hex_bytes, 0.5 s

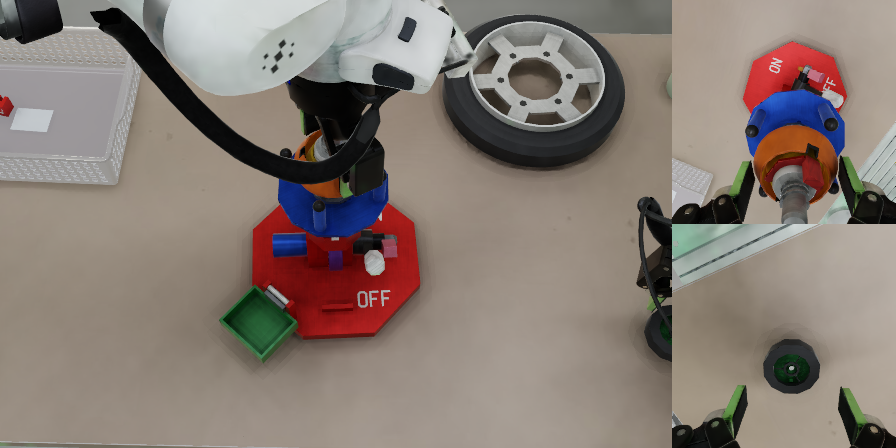R 372 777 302, 0 100 0, -92 0 39, 80. L -9 626 406, 0 100 1, 46 1 -89, 73. Camera 861, -1 88 47, 100 1 0

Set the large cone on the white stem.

8008008008008008000888008017F9800800800000
